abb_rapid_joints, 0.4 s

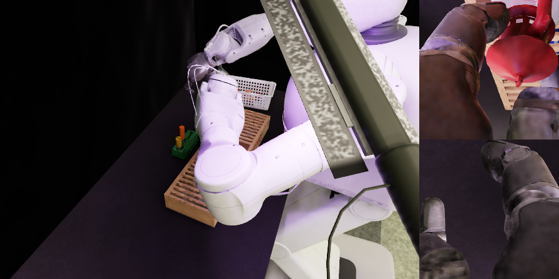R joints 100 -41 -20 86 -112 26 -9, 544 -197 139, 12 -32 -94, -94 -34 0, 42, tips -51 -69 201, -48 -120 201, -26 -77 96, -5 -81 91, 14 -87 80. L joints 78 -46 6 114 -126 31 17, 343 17 170, -2 0 -100, 52 -85 -1, 34, tips -44 75 197, -44 119 197, -22 72 103, -2 75 100, 16 82 88. Camera 82 756 804, 30 -69 -66, -91 -40 1
T_ROB_R: MoveAbsJ [99.8,-41.3,-20.2,85.9,-111.6,26.1,-8.8], vmax, fine, tool0;
T_ROB_R: g_MoveTo 41.7;
T_ROB_R: Set_thumb [-51.5,-68.8,200.9];
T_ROB_R: Set_index [-48.4,-119.8,200.8];
T_ROB_R: Set_middle [-25.6,-77.0,96.2];
T_ROB_R: Set_ring [-5.2,-81.2,91.4];
T_ROB_R: Set_little [14.0,-86.7,80.5];
T_ROB_L: MoveAbsJ [77.9,-46.0,5.9,114.1,-126.5,31.3,16.7], vmax, fine, tool0;
T_ROB_L: g_MoveTo 34.2;
T_ROB_L: Set_thumb [-43.8,74.5,197.0];
T_ROB_L: Set_index [-43.6,118.6,197.0];
T_ROB_L: Set_middle [-21.9,71.9,103.0];
T_ROB_L: Set_ring [-2.0,75.2,100.1];
T_ROB_L: Set_little [16.2,82.2,87.8];

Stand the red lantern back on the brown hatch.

T_ROB_R: g_MoveTo 44.5;
T_ROB_R: Set_thumb [-51.1,-69.5,200.8];
T_ROB_R: Set_index [-48.4,-119.6,200.8];
T_ROB_L: MoveAbsJ [77.2,-45.8,5.3,113.6,-127.2,30.4,16.5], vmax, fine, tool0;
T_ROB_L: g_MoveTo 13.9;
T_ROB_L: Set_little [16.1,82.4,87.6];
